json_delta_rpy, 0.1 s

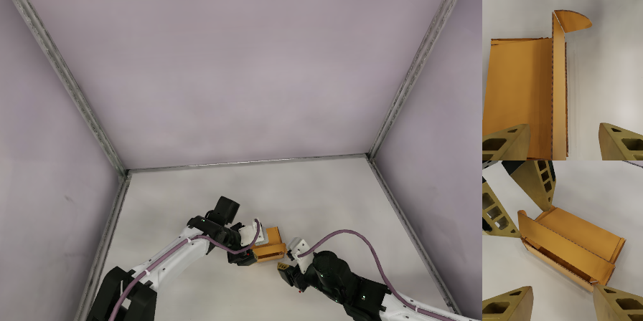R 239 -65 141, 65 56 -52, 66 -75 1, 40. L 287 30 119, 5 -61 -79, -100 -10 2, 45. Camera -41 63 884, 68 -2 -73, -7 -100 -3

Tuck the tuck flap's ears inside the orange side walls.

{"right": {"position": {"x": -0.7, "y": -0.1, "z": -0.1}}, "left": {"position": {"x": -0.5, "y": -0.8, "z": -4.4}, "grip": 0.47}}
